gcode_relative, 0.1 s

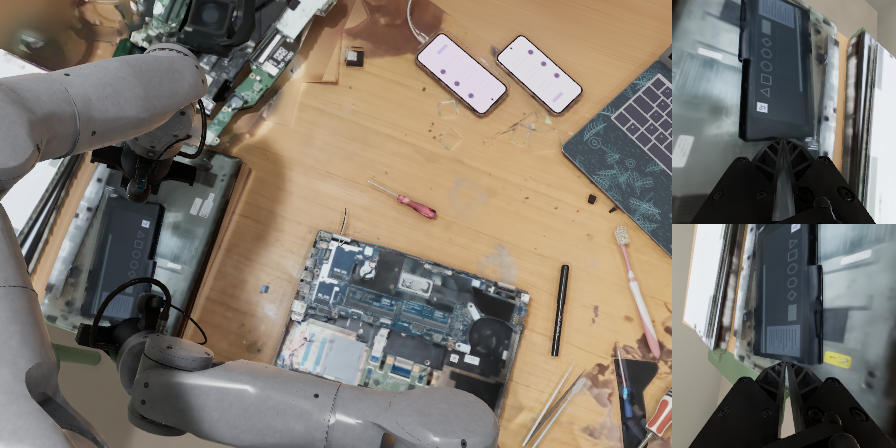R 124 356 16, 14 59 -79, 19 -80 -57, 0. L 313 415 16, -38 24 -89, -22 91 34, 0. Camera 147 28 997, 23 9 -97, 36 -93 0

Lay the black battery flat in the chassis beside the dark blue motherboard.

T1 G91 G1 X2.8 Y0.6 Z0.0
T2 G91 G1 X-2.7 Y-1.1 Z-0.5
